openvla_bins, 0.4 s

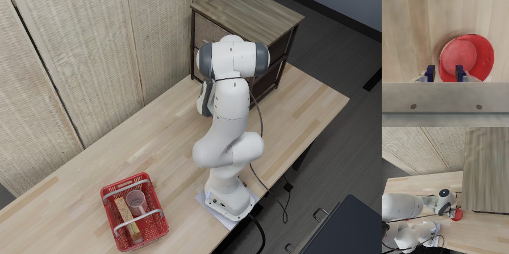R 165 -13 1562, 17 71 68, 68 42 -60, 36. Camera 1315, 0 -59 -81

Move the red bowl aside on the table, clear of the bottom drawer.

128 132 134 128 128 128 116
